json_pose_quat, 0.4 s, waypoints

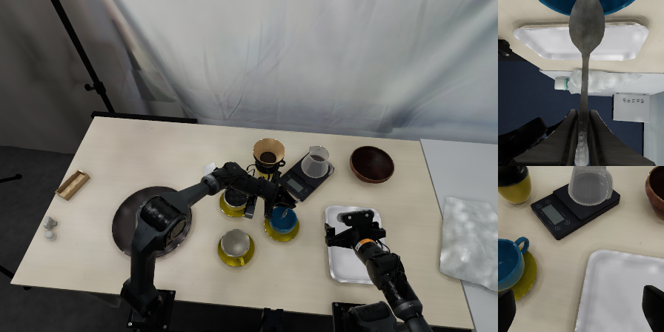R 234 -249 195, 72 17 -67, 23 -97 0, 99. L 301 -94 176, -14 -85 -50, 99 -15 -3, 7. Camera -137 15 1023, 56 3 -83, 8 -100 2
{"right": {"position": [0.234, -0.249, 0.195], "rotation": [0.046, -0.908, -0.105, -0.403], "gripper": 0.099}, "left": {"position": [0.301, -0.094, 0.176], "rotation": [0.316, 0.651, 0.571, -0.388], "gripper": 0.007}}

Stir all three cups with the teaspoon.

{"right": {"rotation": [0.046, -0.909, -0.104, -0.401], "gripper": 0.100}, "left": {"position": [0.284, -0.070, 0.176], "rotation": [0.317, 0.655, 0.566, -0.388], "gripper": 0.000}}
